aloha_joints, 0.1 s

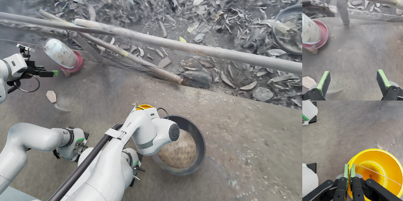R joints -5 -34 -34 -168 20 112 -118, 241 -217 184, -1 70 -71, 98 -14 -15, 7. L joints 4 -62 7 -161 1 125 12, 346 261 382, 45 -2 -89, -2 -100 0, 91. Camera 212 -471 1031, 20 23 -95, 32 -93 -16
[0.072, -1.086, 0.114, -2.802, 0.021, 2.186, 0.201, 1.00, -0.087, -0.600, -0.598, -2.930, 0.352, 1.949, -2.063, 0.08]

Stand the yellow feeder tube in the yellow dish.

[0.072, -1.086, 0.114, -2.802, 0.021, 2.186, 0.201, 1.00, -0.059, -0.541, -0.613, -2.932, 0.380, 1.987, -2.109, 0.00]
